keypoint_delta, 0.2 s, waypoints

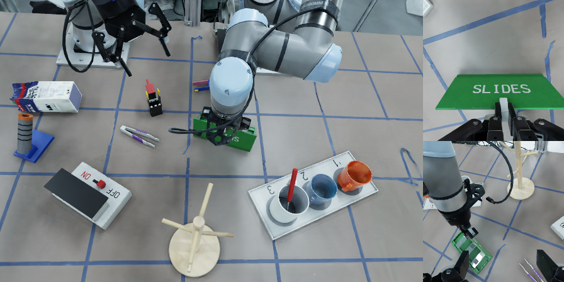R -98 436 438, 44 82 -38, -86 25 -45, 88. L 91 650 437, 9 94 32, -96 0 27, 11. Camera 772, 7 86 51, 100 -8 0

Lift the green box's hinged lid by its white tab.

R500500500 L495505484516493515496493521
